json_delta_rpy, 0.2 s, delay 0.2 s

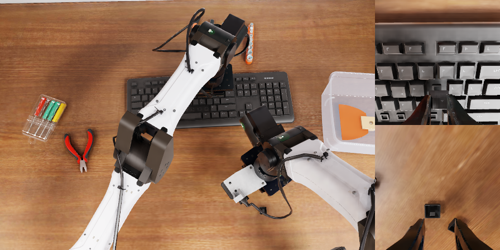R 227 -143 41, 5 3 -100, 83 56 5, 27. L 445 -40 43, 6 -1 -100, 2 -100 1, 15. Camera 27 35 897, 36 -2 -93, -3 -100 1

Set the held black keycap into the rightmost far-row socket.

{"right": {"position": {"x": 0.4, "y": 0.6, "z": 0.1}, "grip": 0.28}, "left": {"grip": 0.13}}
